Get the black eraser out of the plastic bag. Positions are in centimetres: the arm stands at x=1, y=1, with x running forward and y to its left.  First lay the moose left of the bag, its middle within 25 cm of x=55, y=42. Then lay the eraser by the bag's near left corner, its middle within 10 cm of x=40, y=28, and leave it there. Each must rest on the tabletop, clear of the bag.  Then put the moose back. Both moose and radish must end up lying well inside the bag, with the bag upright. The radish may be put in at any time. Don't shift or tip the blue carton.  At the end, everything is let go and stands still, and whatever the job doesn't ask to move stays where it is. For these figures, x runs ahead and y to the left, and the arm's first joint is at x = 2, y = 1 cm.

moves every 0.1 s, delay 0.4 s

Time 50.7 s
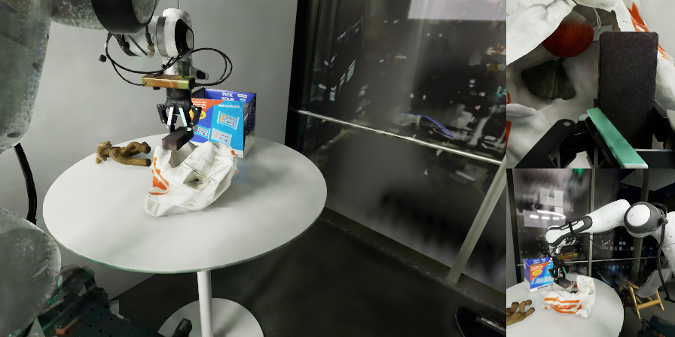C526 R443579455498599484402502521047e440487349

R467502458501501503490
R473501465
R472500464
R471500463
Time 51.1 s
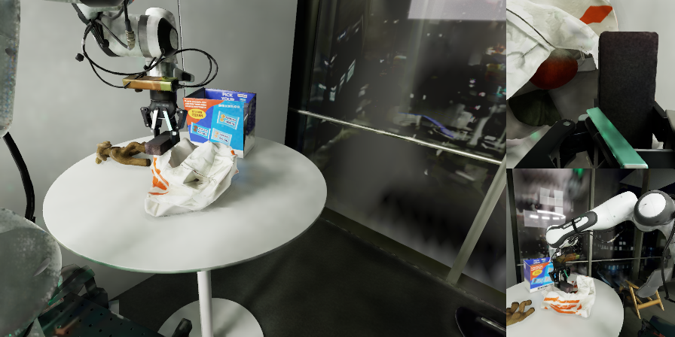C526 R435580445498598482402502521047e437481342

R467501459
R473500467
R472501465
R471501464
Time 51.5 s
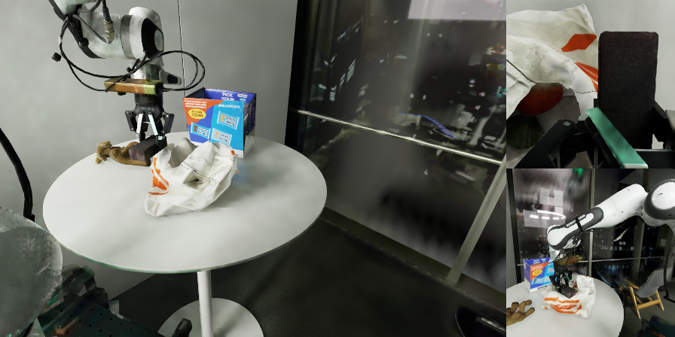C526 R427580436498598482402502520047e434476335

R467503460
R474502468
R476509469
R476517470
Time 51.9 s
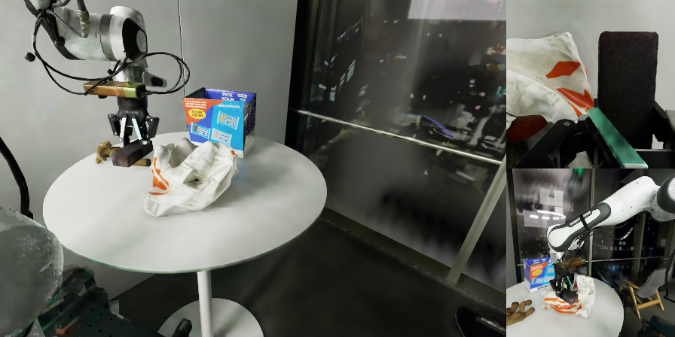C526 R419581427498598482402501520047e431472328

R474525468
R479535475
R485541482
R491544489
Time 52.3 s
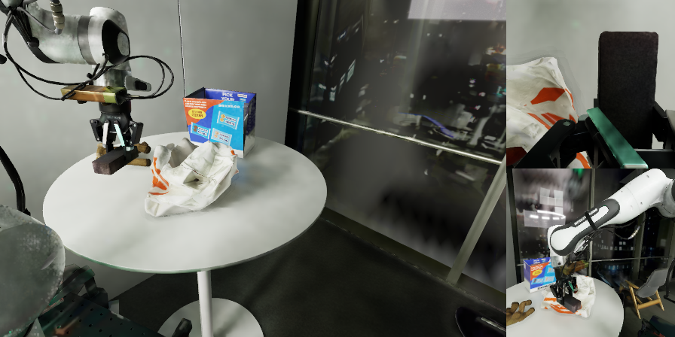C526 R412583419498598482402501520047e428470322

R494533494
R495532498
R496530501
R497529502
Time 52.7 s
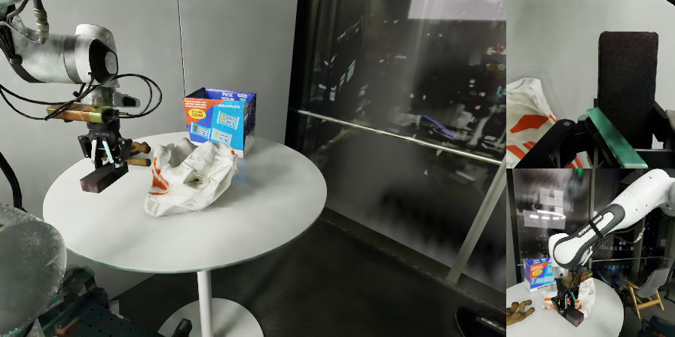C526 R406593412498599483402501520047e427469321

R498523502
R498520502
R498517502
R499516502
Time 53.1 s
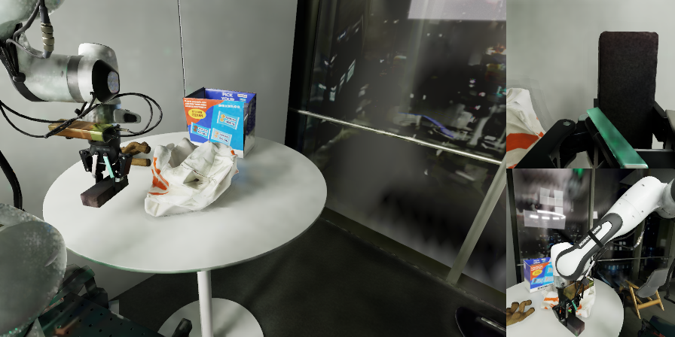C526 R406602411496599483402500521047e427471324

R499513501
R499513501
R499513501
R499513501
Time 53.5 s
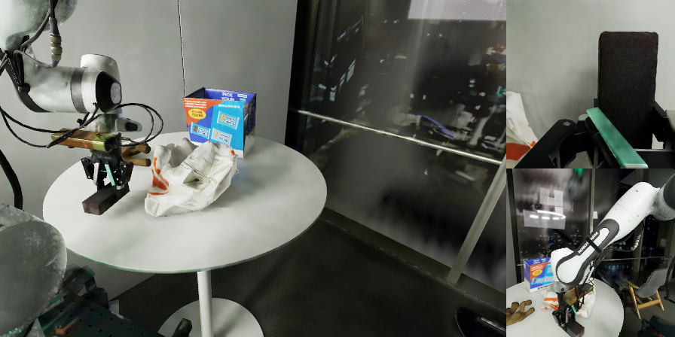C526 R405607411496598483402500521047e428472328

R499514501
R500512501
R500509502
R500507502
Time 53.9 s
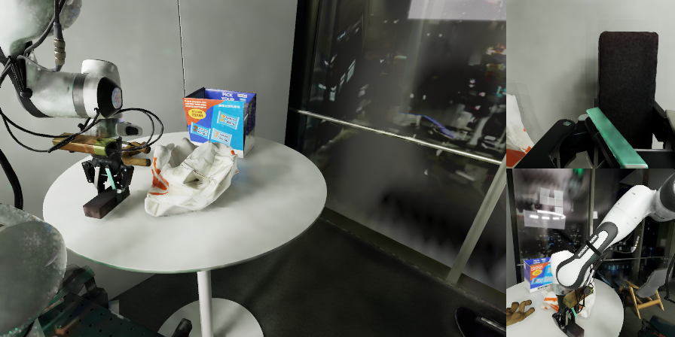C526 R405609411496598483402500521047e429473330

R499505502
R499504502
R499504502
R499504501
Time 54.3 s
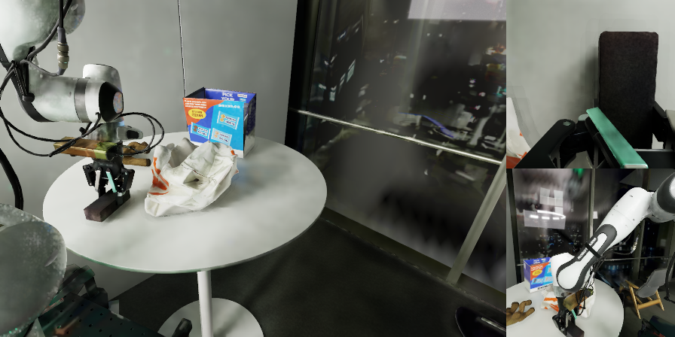C526 R405612411496598483402500521047e429474331

R499503501
hold
hold
hold
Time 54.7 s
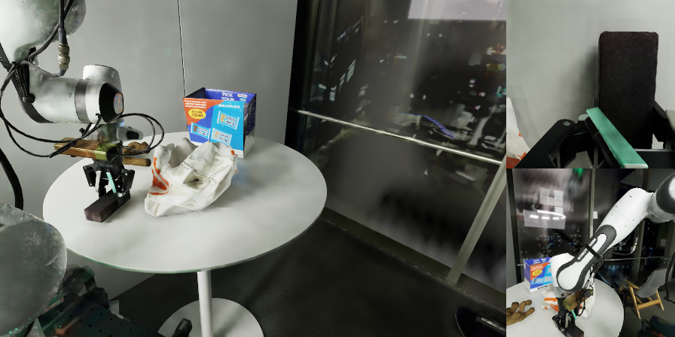C526 R405612411496598483402500521047e429474331

hold
hold
hold
hold
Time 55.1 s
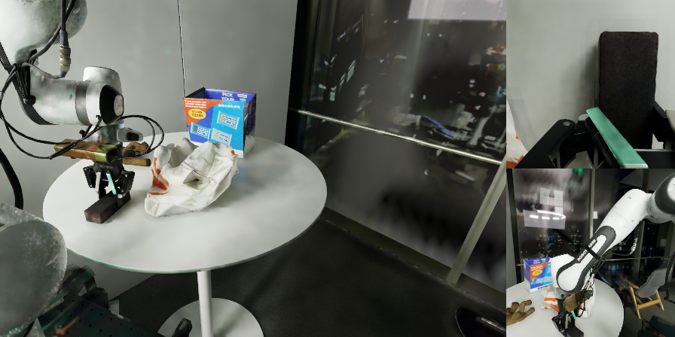C526 R405613411496598483402500522047e429474332

hold
R500499501500500500526
R500499500500500500526
R500499500500500500526
R500500499500500500518
R500500499500500500509
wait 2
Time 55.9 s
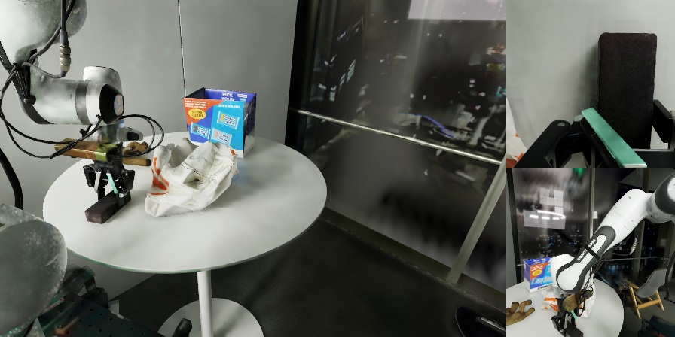C526 R405613411496599483402499522059e429474332

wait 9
R501488501
R501475503
R502454506
R502435508
R498425516
R495422522
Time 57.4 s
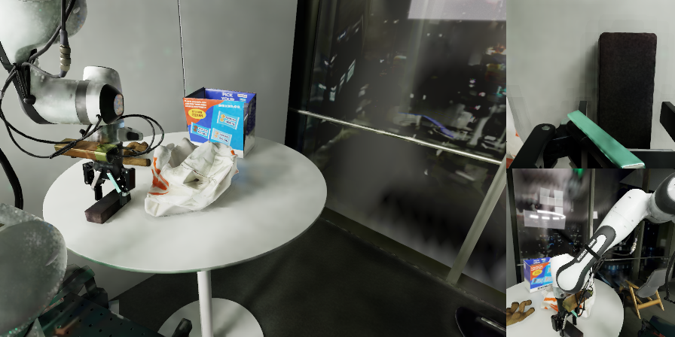C526 R405612411496599484402499522073e429474331

R489438529500492502500
R484455534501485503500
R484474529500484503500
R484487532500482503500
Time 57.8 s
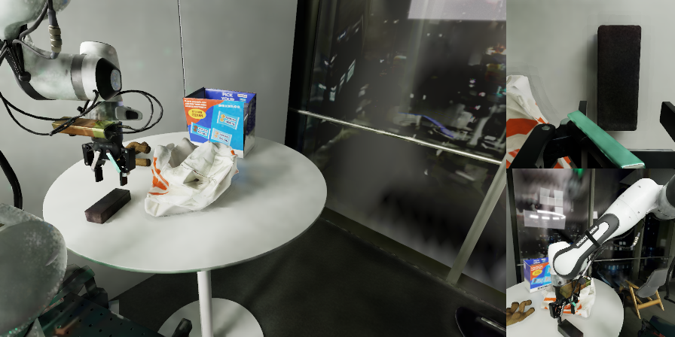C526 R406597416498599485403501523073e428471326

R483496538500481502500
R483499542500480502500
R481500546500480502500
R480500549500480503500
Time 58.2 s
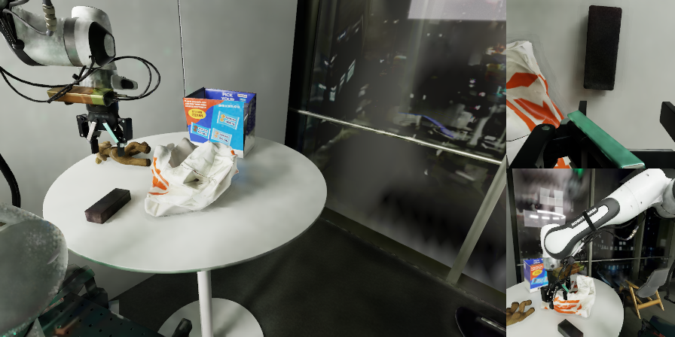C526 R402581426499599490401500512073e427471325

R480499549500480503500
R480499550500480503500
R480499551500479502500
R480499550500480502500
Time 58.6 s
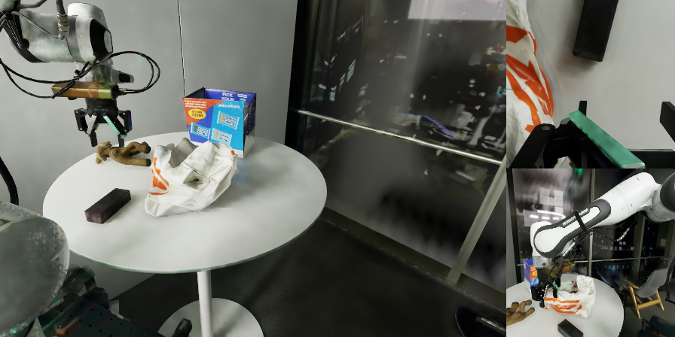C526 R398581436500600493400500496073e427474332

R480499551501480502500
R480499551501480502500
R481499550501480502500
R482499547501481503500
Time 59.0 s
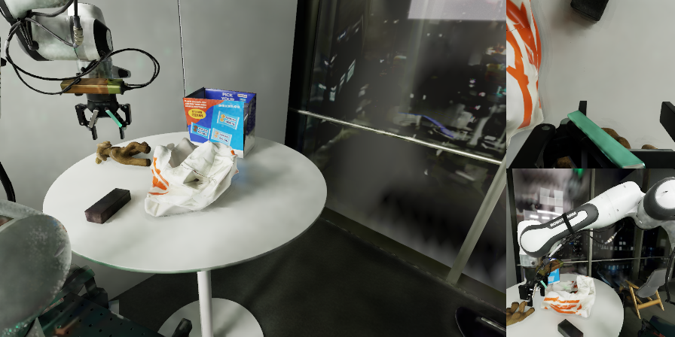C526 R393580449500600496402500478073e427480342

R485500543500483503500
R488500537500486502500
R490500531499488502500
R492500526499489502500
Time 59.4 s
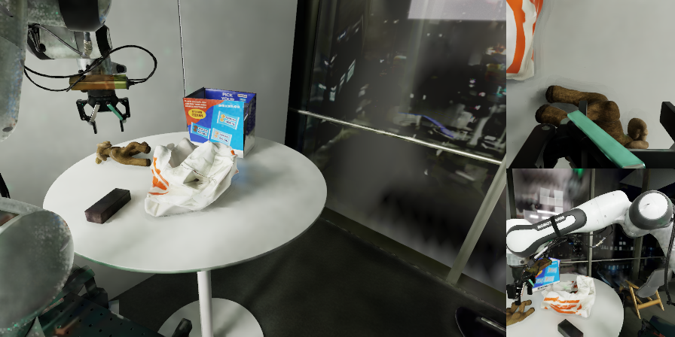C526 R387579462501600500408501461073e425488351

R494500519499492502500
R496501516499493502500
R497500513499493501500
R497500513498493501500
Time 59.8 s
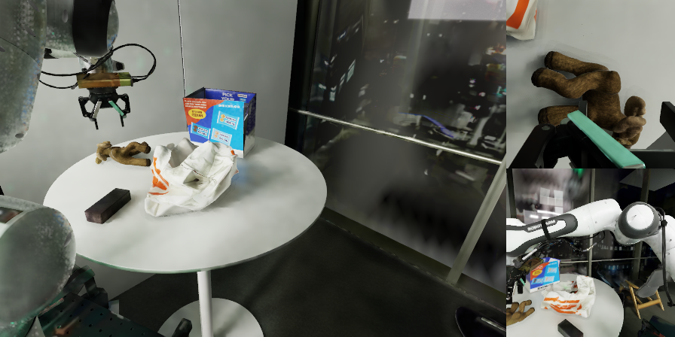C526 R383579472500600503413501451073e423495358

R497500513498493501500
R496500513499493501500
R497501512499494501500
R499502509499495501500
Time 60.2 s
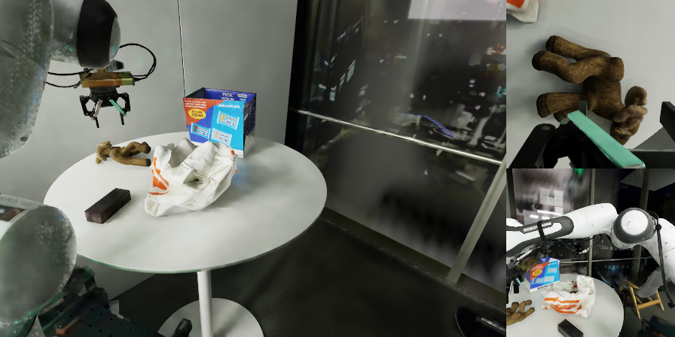C526 R382579476499600504415501447073e422499361

R500501506498496501500
R502501504498496501500
R502501504498496501500
R502501503498497501500
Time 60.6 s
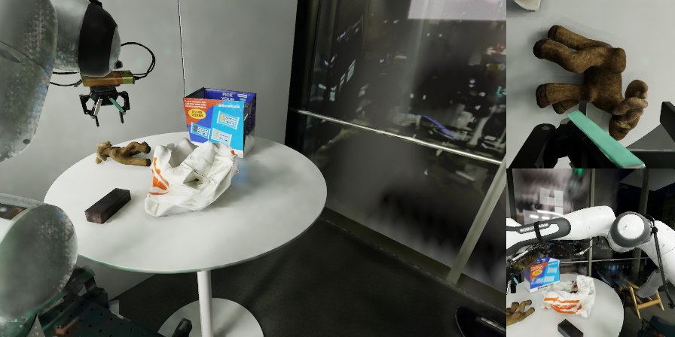C526 R380579478499600504417501444073e421502363

R502501502498497501500
R501501502499497501500
R500501502
hold
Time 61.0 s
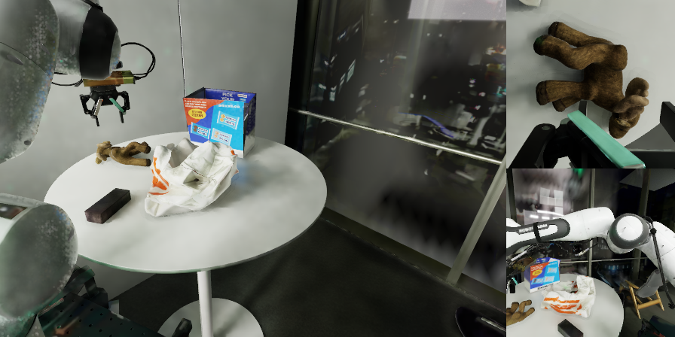C526 R380579479499600504418501443073e420504364

hold
hold
hold
hold
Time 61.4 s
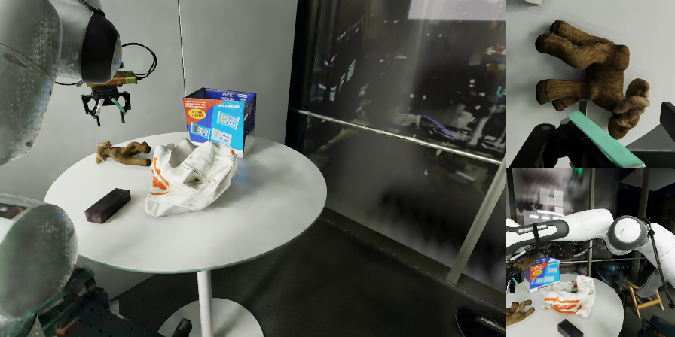C526 R380579480498600503419500441073e420505364

hold
hold
hold
hold
